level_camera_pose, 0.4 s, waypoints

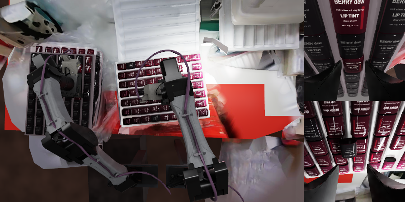R 69 770 73, -2 100 7, -13 -7 99, 46. L -388 820 59, 0 100 -3, 100 0 -4, 37. Camera 939, -6 100 4, 100 6 0
R517693268498600507487493599046 L403705265500600497600500496037

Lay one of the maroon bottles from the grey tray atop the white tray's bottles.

R556683265501600505528495596046 L403705265500600499600500496037
